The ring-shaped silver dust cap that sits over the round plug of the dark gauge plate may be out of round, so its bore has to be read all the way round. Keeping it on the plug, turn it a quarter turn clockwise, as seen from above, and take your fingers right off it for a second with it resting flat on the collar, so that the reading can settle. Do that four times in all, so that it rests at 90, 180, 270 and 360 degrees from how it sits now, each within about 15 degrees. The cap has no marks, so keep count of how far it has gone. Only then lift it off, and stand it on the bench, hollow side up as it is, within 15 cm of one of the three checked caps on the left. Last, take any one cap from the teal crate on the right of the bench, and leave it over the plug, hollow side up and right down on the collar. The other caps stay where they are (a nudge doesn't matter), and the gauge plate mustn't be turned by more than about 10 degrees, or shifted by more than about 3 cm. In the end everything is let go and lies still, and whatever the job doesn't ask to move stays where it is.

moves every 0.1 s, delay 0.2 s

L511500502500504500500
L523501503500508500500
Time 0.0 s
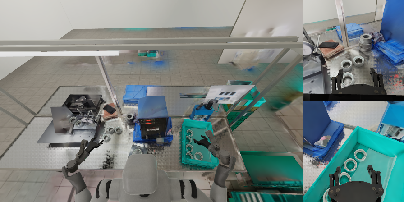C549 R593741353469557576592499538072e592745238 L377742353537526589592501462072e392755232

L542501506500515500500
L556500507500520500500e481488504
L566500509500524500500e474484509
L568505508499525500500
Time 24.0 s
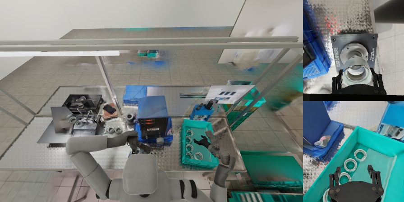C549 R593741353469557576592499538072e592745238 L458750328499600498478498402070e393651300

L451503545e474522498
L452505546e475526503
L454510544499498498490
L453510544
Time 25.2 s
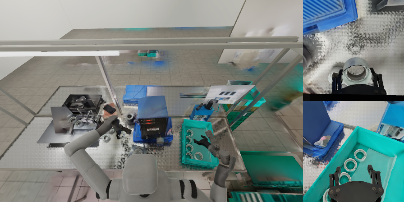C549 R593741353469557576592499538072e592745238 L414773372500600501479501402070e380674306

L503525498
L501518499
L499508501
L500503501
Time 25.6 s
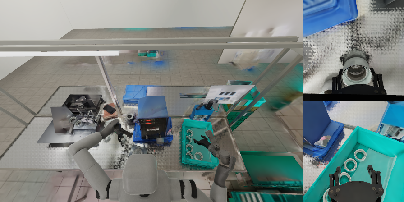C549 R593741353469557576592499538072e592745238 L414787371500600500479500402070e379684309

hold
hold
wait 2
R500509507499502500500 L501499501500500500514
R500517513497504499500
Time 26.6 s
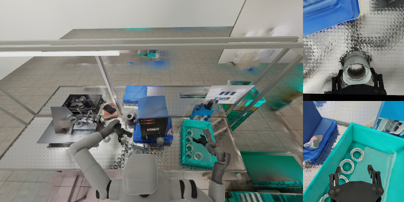C549 R595750360478562575596500529072e592746242 L414786372500600500479499402071e379684309

R491541537490513500500 L487459504
R491533532490511500500 L476462506
R498530523489511497500e528470525 L475474506
R499530518489510497500e519479527 L481484504
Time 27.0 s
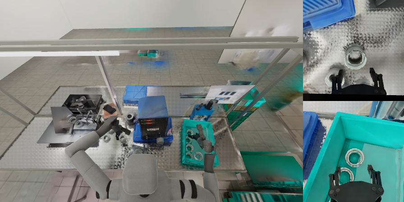C549 R593767374491571570599501511072e593748254 L411771372500600499479499402071e376680305

R500518511493506498500e510488518 L490494501
R500505505 L495498500
R500499502 L498500499
hold
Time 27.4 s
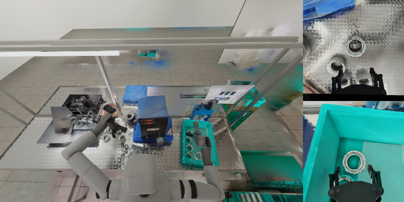C549 R592776380499578562600500501072e599741261 L405766374500600500479500402071e374679302

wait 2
R501503497
R501507493
R501514494
R500518497e510485493
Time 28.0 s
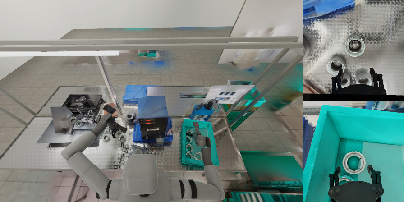C549 R592776380499578563600500501072e600740260 L404766374500600500479500402071e374678302

R500517503e513482500
R502516505
R500511510
R500507514e505492513
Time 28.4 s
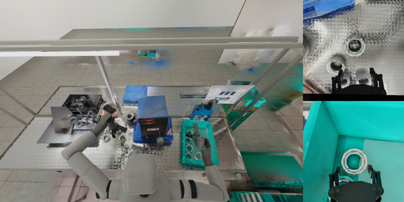C549 R593782380499578563600500501072e603736259 L404766374500600500479500402071e374678302

R499505513e506489512
R502504510
R500502506
R500500503
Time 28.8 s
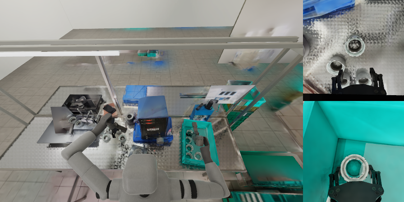C549 R593785385499578563600500501072e604734263 L404766374500600500479500402071e374678302

hold
hold
hold
R499500500500500500486
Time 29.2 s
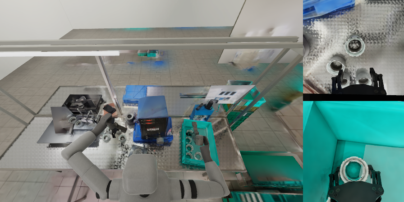C549 R593785386499578563600500501072e604733264 L404766374500600500479500402071e374678302

R499500500500500500486
R501490498502500500490
R503481497504501500491e510483491
R507467497507501499491e513476485
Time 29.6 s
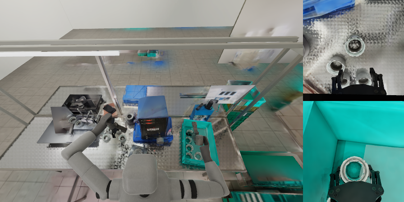C549 R592785386499578563600500501068e604733264 L404766374500600500479500402071e374678302

R510460495508500498490
R504447490512498501490
R498437486514496503490
R482440479516490505490
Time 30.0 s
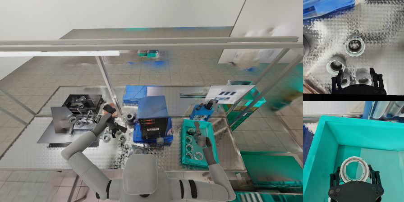C549 R594771384499571570600500501068e607727257 L404766374500600500479500402071e374678302

R468446474518485507490
R456460470517481510490
R452468470516479511490
R448480471514477511490
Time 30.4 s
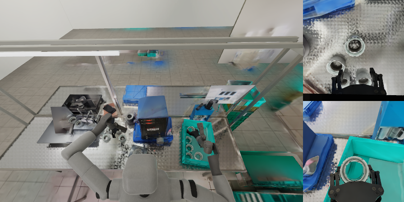C549 R584748376480552583598507520068e605728242 L404766374500600500479500402071e374678302

R447485472513476510490
R445490473512475510490
R444493474512475511490
R442495473511474510490
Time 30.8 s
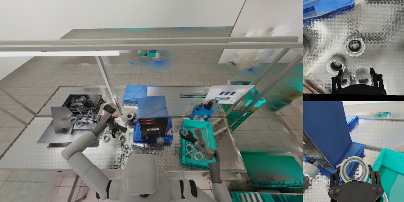C549 R561739364445528578583513554068e600730233 L404766374500600500479500402071e374678302

R439494473511474508490
R437493473511474505490e506506526
R436494473510474503490e506507533
R435494474508474499490
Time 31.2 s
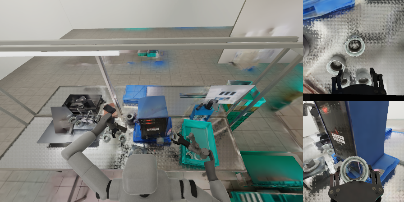C549 R537737353417509555556511582068e601731238 L404766374500600500479500402071e374678302

R434495474507475496490
R434496474507476491490
R434498474507477487490
R437499477505480481490e488513560
